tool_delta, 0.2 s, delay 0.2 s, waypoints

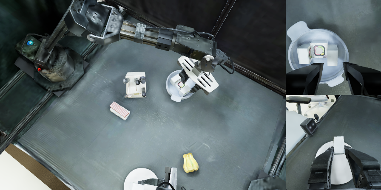R -8 644 -76, -90 42 14, 15 -2 99, 21. L 166 631 266, 0 100 -2, 60 -2 -80, 33. Camera 706, 0 94 35, 100 0 0

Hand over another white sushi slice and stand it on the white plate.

R494498517500500500488 L500500514500500500501
